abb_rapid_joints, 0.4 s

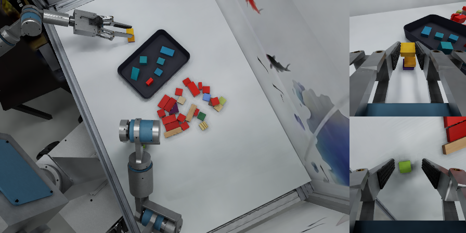R joints 139 -94 -123 -87 28 128 0, 341 -118 53, 0 0 -100, 68 -73 0, 55. L joints -92 -78 103 -105 -40 50 30, 616 246 71, 66 -56 -50, -65 -76 0, 28. Camera 379 -265 1096, 11 12 -99, 70 -71 0
T_ROB_R: MoveAbsJ [138.8,-93.6,-122.7,-86.9,27.9,128.1,0.1], vmax, fine, tool0;
T_ROB_R: g_MoveTo 54.6;
T_ROB_L: MoveAbsJ [-92.2,-77.8,103.1,-105.0,-39.9,49.9,30.4], vmax, fine, tool0;
T_ROB_L: g_MoveTo 28.4;

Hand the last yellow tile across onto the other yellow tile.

T_ROB_R: MoveAbsJ [136.8,-92.8,-123.7,-88.8,28.5,127.8,-1.4], vmax, fine, tool0;
T_ROB_R: g_MoveTo 56.1;
T_ROB_L: g_MoveTo 0.0;
